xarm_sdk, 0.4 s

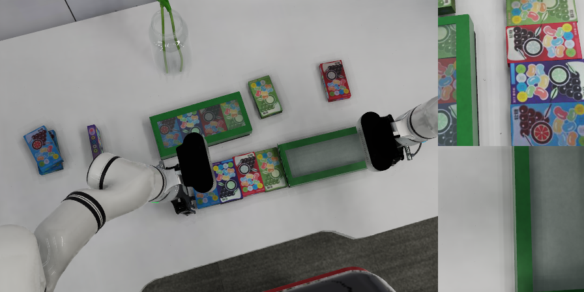R 333 -332 21, 13 3 -99, 99 -2 12, 60. L 343 62 20, 6 -28 -96, -100 2 -7, 30. Camera 130 57 1077, 26 -7 -96, -27 -96 0
right.set_servo_cartesian([332.9, -331.5, 21.3, 172.8, -2.1, 88.9])
right.set_gripper_position(836)
left.set_servo_cartesian([343.5, 62.2, 20.3, -175.9, -15.9, -92.1])
left.set_gripper_position(415)

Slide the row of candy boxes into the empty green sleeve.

right.set_servo_cartesian([332.7, -327.7, 21.2, 172.9, -2.0, 88.9])
right.set_gripper_position(845)
left.set_servo_cartesian([343.4, 55.9, 20.6, -175.8, -15.8, -92.5])
left.set_gripper_position(392)
